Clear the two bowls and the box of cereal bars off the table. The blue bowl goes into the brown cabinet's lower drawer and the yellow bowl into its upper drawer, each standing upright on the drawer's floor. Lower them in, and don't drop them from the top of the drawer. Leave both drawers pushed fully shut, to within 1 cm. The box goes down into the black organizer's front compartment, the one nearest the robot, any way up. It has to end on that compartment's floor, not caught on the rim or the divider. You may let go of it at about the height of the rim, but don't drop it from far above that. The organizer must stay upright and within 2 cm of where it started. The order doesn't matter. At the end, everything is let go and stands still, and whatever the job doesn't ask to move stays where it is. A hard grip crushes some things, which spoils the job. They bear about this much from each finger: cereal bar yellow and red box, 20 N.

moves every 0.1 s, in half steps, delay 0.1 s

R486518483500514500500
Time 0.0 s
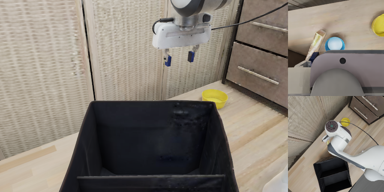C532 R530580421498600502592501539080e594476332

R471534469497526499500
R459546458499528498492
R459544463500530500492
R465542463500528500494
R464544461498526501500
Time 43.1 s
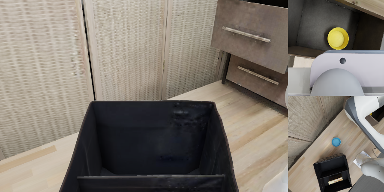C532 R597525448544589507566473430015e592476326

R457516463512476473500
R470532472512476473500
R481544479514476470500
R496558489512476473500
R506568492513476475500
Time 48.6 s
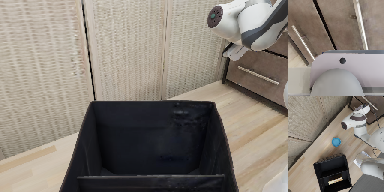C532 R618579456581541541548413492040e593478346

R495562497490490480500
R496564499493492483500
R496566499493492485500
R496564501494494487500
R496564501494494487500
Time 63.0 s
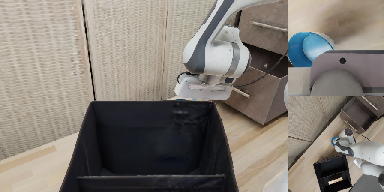C532 R547623408482598496597519518001e586479348

hold
hold
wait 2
R512482511502486499499
R525462519502474499499
R534442529497468499499
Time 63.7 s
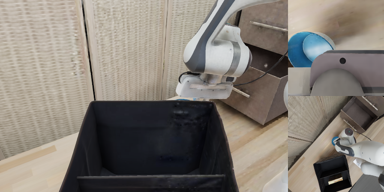C532 R550620410482598496594518528001e586478345

R532438528497462499499
R527440527498462501499
R526442523498462501499
R523440520499462498499
R519440521499462498499
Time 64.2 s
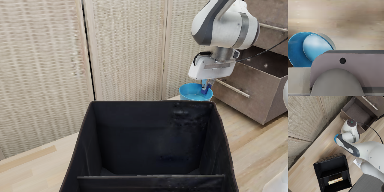C532 R556604417485598489578518560001e586476334

R516440518497462499499
R514442519497464499499
R512442519499462498499
R511442515500462500499
R516444516498464501499
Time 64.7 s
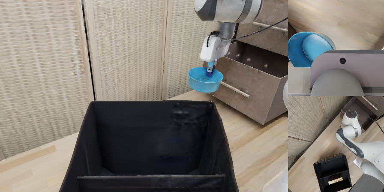C532 R559589422490598485552518584001e586476329

R521448521497462499499
R529454524499462498499
R532460528499462498499
R544468532499464498499
R549474537497464499499
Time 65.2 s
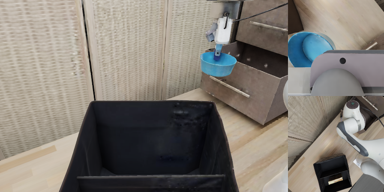C532 R568577430497598483515518597001e588476331

R558482538497466499499
R562490537497468499499
R562496537500472500499
R562500535500474500499
R562500537499474498499
